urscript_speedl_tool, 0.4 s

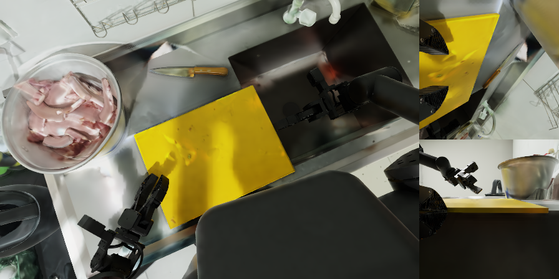R 221 776 165, -92 12 -37, 11 99 5, 0. L -149 712 -6, 38 30 87, 71 -70 -7, 46. Camera 780, 0 99 15, 100 0 0

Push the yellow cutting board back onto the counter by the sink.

speedl(in_tool([-0.001, -0.006, 0.045, 0.01, -0.05, 0.00]), a=5) # right
rq_move(255) # right
speedl(in_tool([0.000, 0.000, 0.000, 0.00, 0.00, 0.00]), a=5) # left
rq_move(148) # left
